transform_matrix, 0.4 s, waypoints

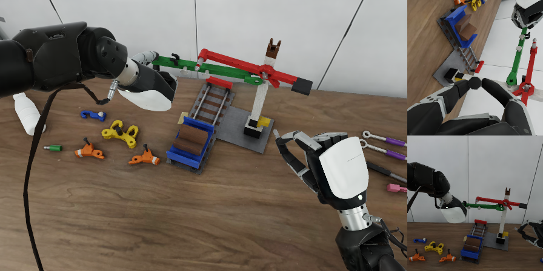R 450 -165 212, 58 61 -54, 43 33 84, 15, tips -7 139 176, -5 174 171, -12 129 110, -34 125 105, -51 127 109. L 619 112 227, 99 1 -14, -14 -1 -99, 13, tips 50 141 167, 47 174 162, 41 132 105, 62 128 97, 78 128 96. Camera 170 -50 759, 46 6 -88, 12 -99 -1
right matrix: -0.689 0.433 0.582 0.450 0.722 0.334 0.606 -0.165 0.068 0.837 -0.543 0.212; gripper: 0.015; thumb: -0.007 0.139 0.176; index: -0.005 0.174 0.171; middle: -0.012 0.129 0.110; ring: -0.034 0.125 0.105; little: -0.051 0.127 0.109
left matrix: 0.013 -0.143 0.990 0.619 -1.000 -0.014 0.011 0.112 0.012 -0.990 -0.143 0.227; gripper: 0.013; thumb: 0.050 0.141 0.167; index: 0.047 0.174 0.162; middle: 0.041 0.132 0.105; ring: 0.062 0.128 0.097; little: 0.078 0.128 0.096

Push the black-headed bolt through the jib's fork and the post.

right matrix: -0.689 0.433 0.581 0.450 0.721 0.334 0.607 -0.165 0.068 0.837 -0.543 0.211; gripper: 0.000; thumb: -0.007 0.138 0.176
left matrix: -0.031 -0.140 0.990 0.630 -0.999 -0.008 -0.032 0.109 0.012 -0.990 -0.139 0.226; gripper: 0.000; thumb: 0.050 0.140 0.168; index: 0.046 0.173 0.162
